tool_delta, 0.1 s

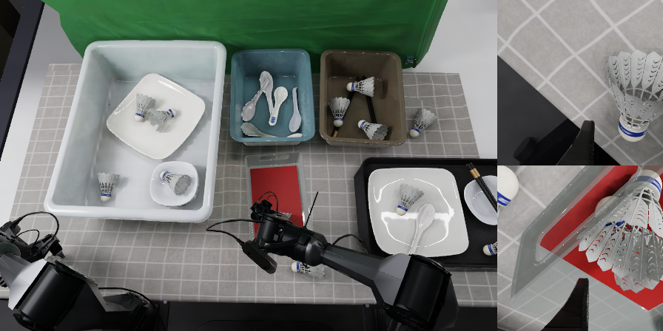R 35 917 230, 10 94 32, -76 -14 64, 76. L -533 942 140, 1 100 -4, 70 3 71, 78. Camera 1016, -4 92 39, 100 4 0

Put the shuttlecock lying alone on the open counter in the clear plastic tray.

R494481476494515513501 L525501518503500499500
